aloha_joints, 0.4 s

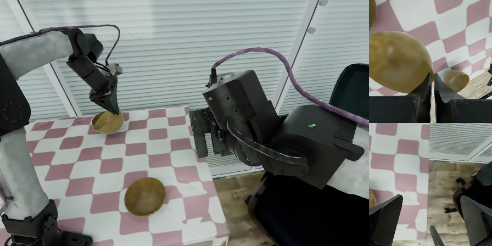R joints 59 68 63 -35 35 17, 240 -86 242, 82 24 -52, 35 -93 12, 87. L joints 3 109 104 -73 22 -3, 372 267 176, 22 -36 -91, 3 -93 37, 3. Camera -81 -54 563, 74 13 -66, 17 -99 0
[0.057, 1.901, 1.808, -1.267, 0.376, -0.053, 0.04, 1.025, 1.182, 1.103, -0.613, 0.610, 0.303, 1.00]

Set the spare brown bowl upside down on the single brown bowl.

[0.100, 1.751, 1.683, -1.179, 0.660, -0.164, 0.00, 1.162, 1.275, 0.982, -0.164, 0.717, 0.305, 1.00]
